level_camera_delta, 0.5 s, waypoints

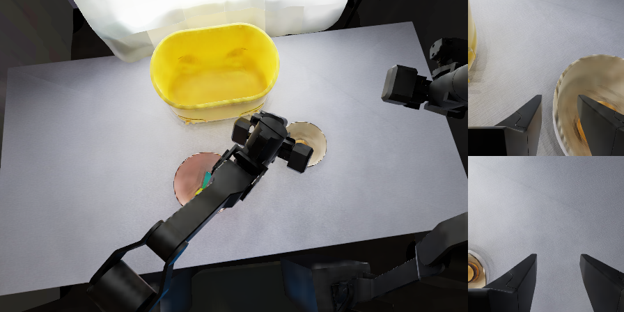R 359 535 254, 7 97 24, 97 -1 -25, 33. L 117 691 249, 50 62 61, 85 -20 -49, 27. Camera 757, 0 96 27, 100 0 0

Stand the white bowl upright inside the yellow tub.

R500500500500500500501 L505509506501500499473
